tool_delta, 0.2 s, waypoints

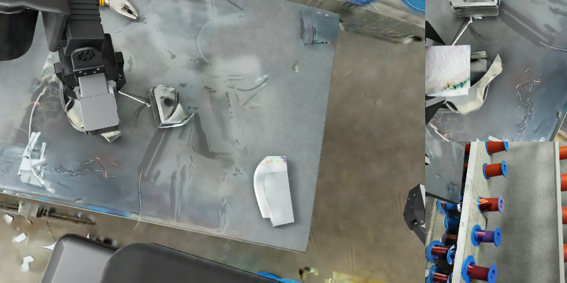R 431 615 91, 3 26 96, 100 1 -3, 107. L -73 789 260, 3 100 -8, -97 1 -24, 53. Camera 853, 15 97 21, 99 -15 0

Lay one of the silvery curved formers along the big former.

L500500500500500500482
